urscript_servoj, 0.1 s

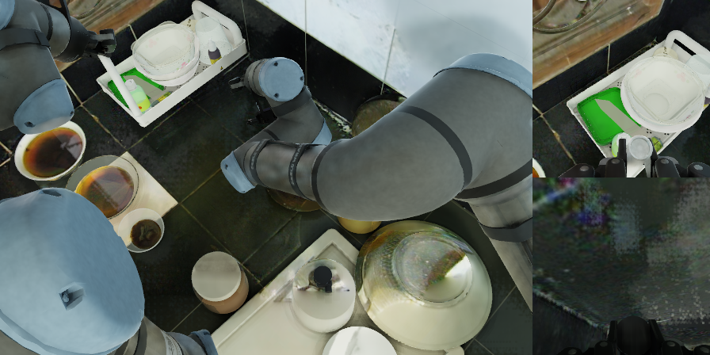R joints -47 -142 -84 0 78 -165, 760 140 40, 64 31 -71, -40 92 3, 30. L joints -62 -92 -111 -36 73 14, 624 392 275, 57 -3 -82, 11 -99 11, 18. Camera 11 -6 887, 49 10 -87, 5 -100 -9
servoj([-0.8263, -2.4704, -1.4712, -0.0031, 1.3563, -2.8853]) # right
rq_move(167) # right
servoj([-1.0899, -1.6107, -1.9444, -0.6231, 1.2776, 0.2521]) # left
rq_move(201) # left

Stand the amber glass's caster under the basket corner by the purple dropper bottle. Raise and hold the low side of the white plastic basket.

servoj([-0.8393, -2.5647, -1.3311, -0.0354, 1.3565, -2.9414]) # right
rq_move(255) # right
rq_move(255) # left
